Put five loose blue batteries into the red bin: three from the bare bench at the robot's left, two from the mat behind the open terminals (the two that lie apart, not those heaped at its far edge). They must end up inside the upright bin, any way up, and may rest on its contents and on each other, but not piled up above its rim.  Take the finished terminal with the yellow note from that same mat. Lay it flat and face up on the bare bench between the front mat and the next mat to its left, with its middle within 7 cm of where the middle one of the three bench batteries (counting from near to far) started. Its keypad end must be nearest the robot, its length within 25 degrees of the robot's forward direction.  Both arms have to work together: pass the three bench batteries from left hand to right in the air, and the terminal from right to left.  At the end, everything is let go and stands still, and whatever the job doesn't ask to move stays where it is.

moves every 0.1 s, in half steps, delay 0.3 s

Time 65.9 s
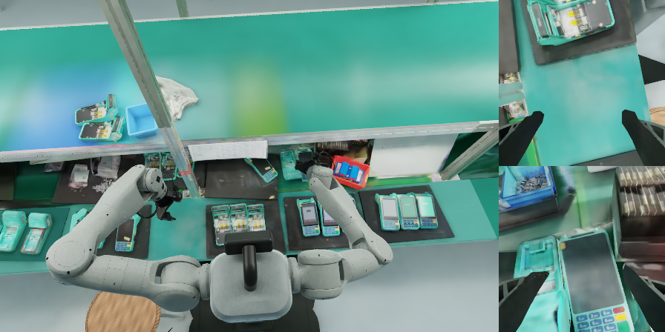C561 R563811425495569572599513495081e602767306 L425788357519598496485499401082e382701291

R391502503502464496500e489468553
R404502498503466494500e490466549
R418508493503468494500e490464545
R434508492503470494500e493462540
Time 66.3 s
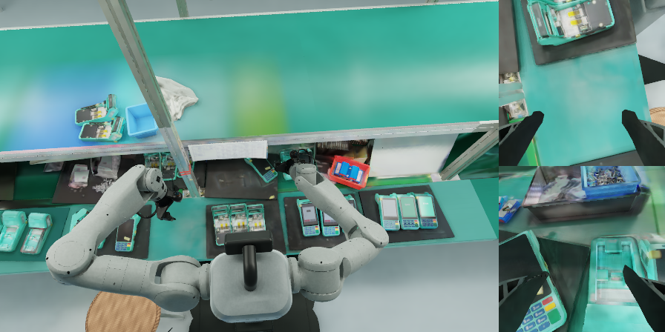C561 R536812427475567569597514521081e600762317 L425788357519598496485499401082e382701291

R453512490501474492500e493460536
R465510491501478490500e493462532
R477510490501480490500e494466526
R485508493501484492500e496470522
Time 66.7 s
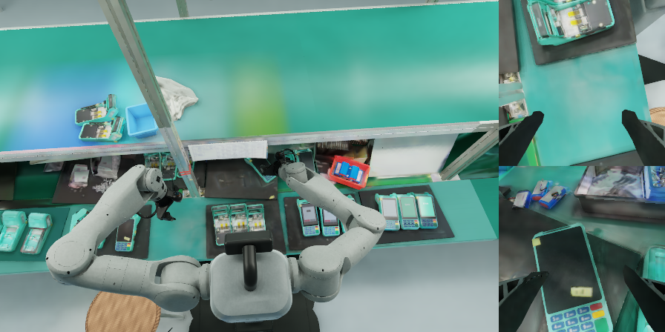C561 R520814425462568563590511543081e598754325 L425788357519598496485499401082e382701291

R494508496501488492500e497474516
R496506498501490494500e497480512
R498502502500494496500e497488508
Re498496504
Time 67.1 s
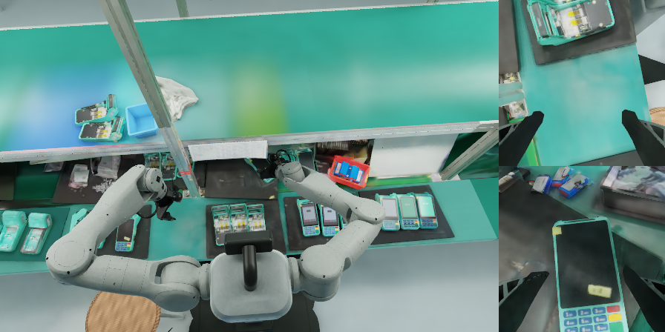C561 R515816422458570557584505555081e597748330 L425788357519598496485499401082e382701291

hold
hold
hold
hold
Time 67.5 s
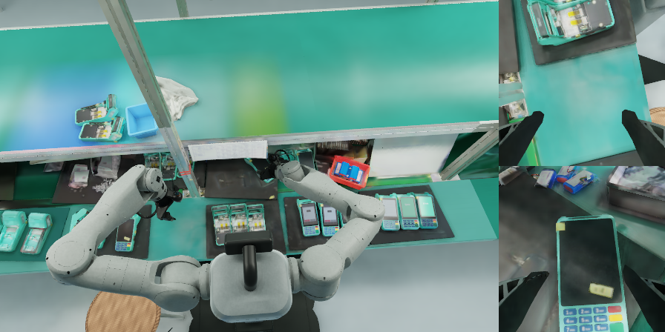C561 R515817422458571556582503558081e597746332 L425788357519598496485499401082e382701291

R502500502500498500500
R504502504500494502500
R505506506500492500500
R507508507502492500500
R501512506
R499518508500498500500
R493522507
